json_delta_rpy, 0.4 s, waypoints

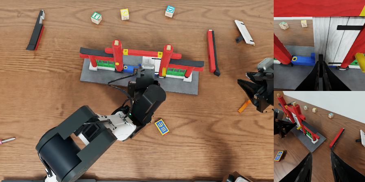R 307 -277 219, 67 56 -49, 64 -77 1, 34. L 379 1 80, 92 -7 -40, -7 -100 0, 8. Camera 31 37 885, 33 -1 -94, 1 -100 1

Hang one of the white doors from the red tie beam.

{"right": {"position": {"x": 0.1, "y": 0.0, "z": 0.2}, "rotation": {"roll": -0.1, "pitch": -0.1, "yaw": 0.0}, "grip": 0.38}, "left": {"position": {"x": -3.4, "y": 3.9, "z": 1.5}, "rotation": {"roll": 0.8, "pitch": -0.5, "yaw": 0.0}, "grip": 0.00}}
